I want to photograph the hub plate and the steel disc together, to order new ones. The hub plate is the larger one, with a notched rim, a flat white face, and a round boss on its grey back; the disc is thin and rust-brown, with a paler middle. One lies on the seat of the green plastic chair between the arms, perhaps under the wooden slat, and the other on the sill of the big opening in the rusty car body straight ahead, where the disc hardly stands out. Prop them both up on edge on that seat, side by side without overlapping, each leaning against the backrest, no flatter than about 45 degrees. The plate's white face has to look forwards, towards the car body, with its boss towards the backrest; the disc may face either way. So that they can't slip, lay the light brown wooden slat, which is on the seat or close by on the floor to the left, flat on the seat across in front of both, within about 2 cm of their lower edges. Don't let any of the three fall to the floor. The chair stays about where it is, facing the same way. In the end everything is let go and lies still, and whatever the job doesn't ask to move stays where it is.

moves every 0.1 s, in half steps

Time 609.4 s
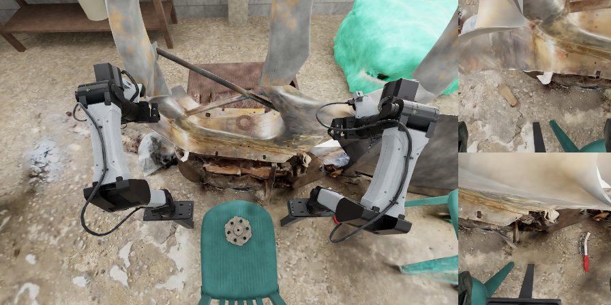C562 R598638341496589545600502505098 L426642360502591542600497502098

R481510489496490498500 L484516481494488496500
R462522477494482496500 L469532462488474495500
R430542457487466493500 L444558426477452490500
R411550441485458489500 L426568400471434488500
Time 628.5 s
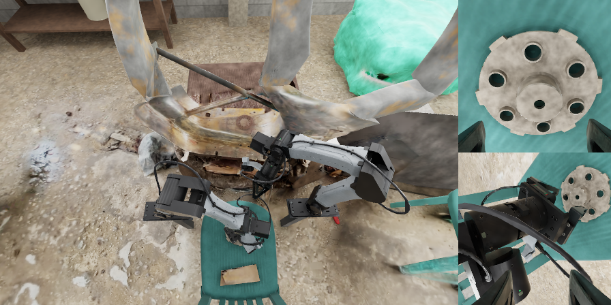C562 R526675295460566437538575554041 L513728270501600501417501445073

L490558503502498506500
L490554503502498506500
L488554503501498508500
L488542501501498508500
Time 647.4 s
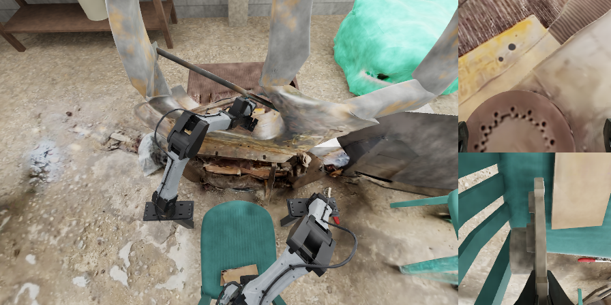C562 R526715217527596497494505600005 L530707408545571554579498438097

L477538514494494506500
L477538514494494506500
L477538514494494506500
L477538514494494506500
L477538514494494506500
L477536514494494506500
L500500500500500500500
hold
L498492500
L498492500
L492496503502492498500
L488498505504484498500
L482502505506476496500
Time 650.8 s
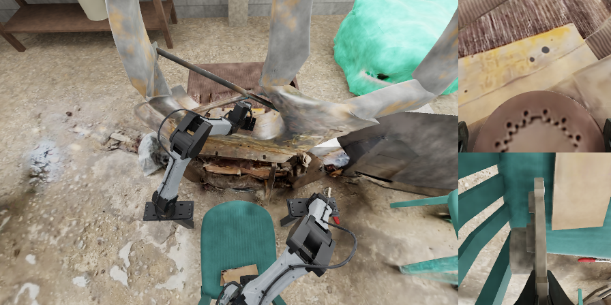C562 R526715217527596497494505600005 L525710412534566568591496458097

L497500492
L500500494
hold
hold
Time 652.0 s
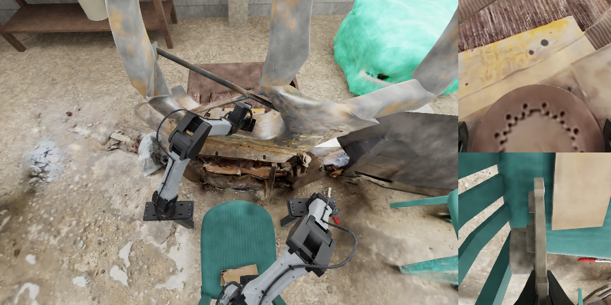C562 R526715217527596497494505600005 L525710410533567566590498457097

L504502502
L504502502
L504502502
L504500502
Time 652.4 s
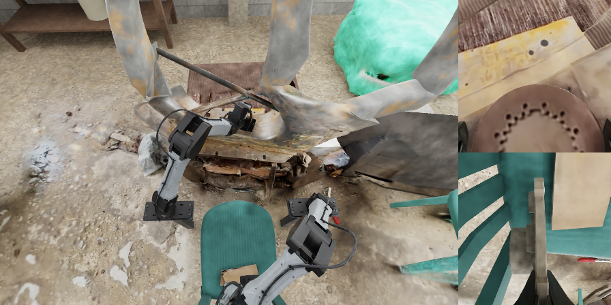C562 R526715217527596497494505600005 L525710410533567566590498457097

L504502502
L504500502
L504502502
L504500502
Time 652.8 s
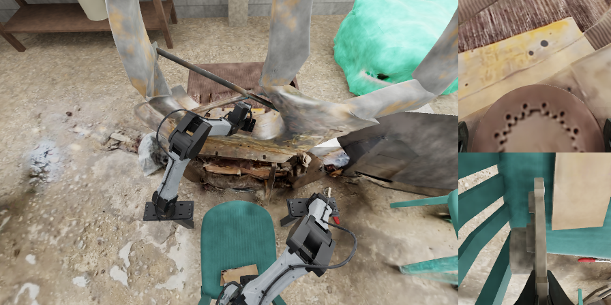C562 R526715217527596497494505600005 L525710410533567567590498458097

L504500502
L504502502
L504502502
L502500504
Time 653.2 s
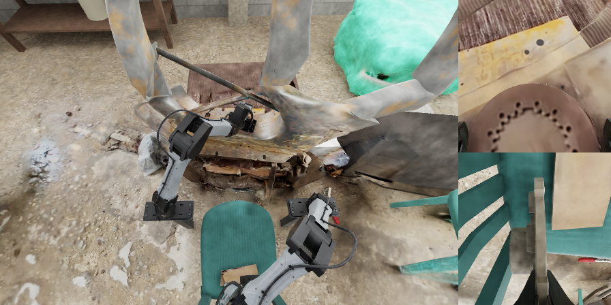C562 R526715217527596497494505600005 L526710409534567566590498457097

L497500508
L495500508
L497500508
L498498506
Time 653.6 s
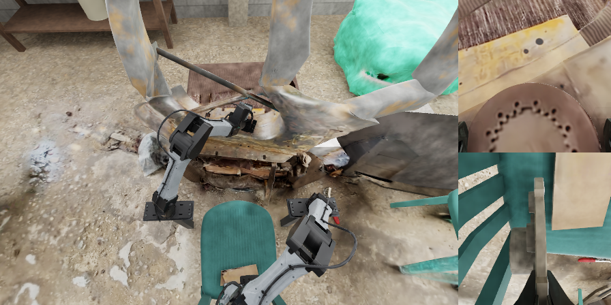C562 R526715217527596497494505600005 L526711409534567566590498457097

L498496506
L498492506
L498488506
L498486506
L496484506
L497484508
L495484508
L495484508
L495484508
L495484508
L495484508
L497484508
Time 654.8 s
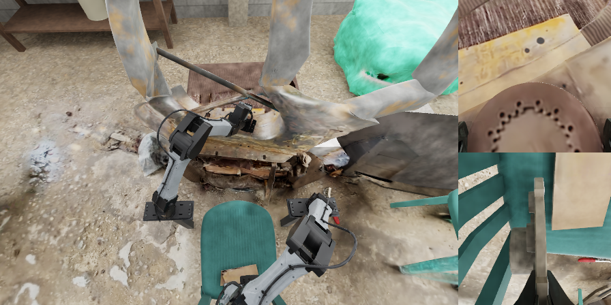C562 R526715217527596497494505600005 L525711409534567566590497457097

L500484506
L502484504
L504484504
L502484504
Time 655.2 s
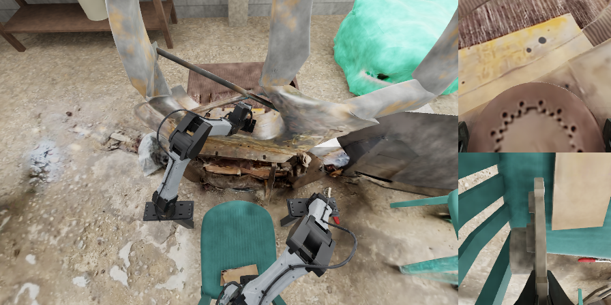C562 R526715217527596497494505600005 L525711410533568566590497457097

L502484504
L502486504
L502486504
L502486504
L502488502
L502490502
L502490502
L500490502
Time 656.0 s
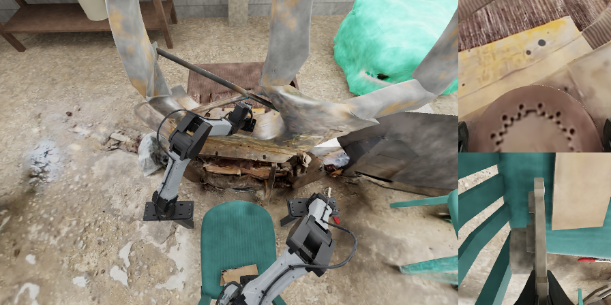C562 R526715217527596497494505600005 L525710410534567566590497457097

L500492500
L500494500
hold
hold
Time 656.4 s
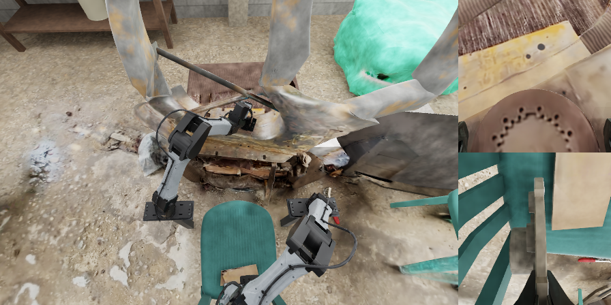C562 R526715217527596497494505600005 L525709410534566567590497457097

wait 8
L500506498
L500508500
L500512500
L500516498
L500520498
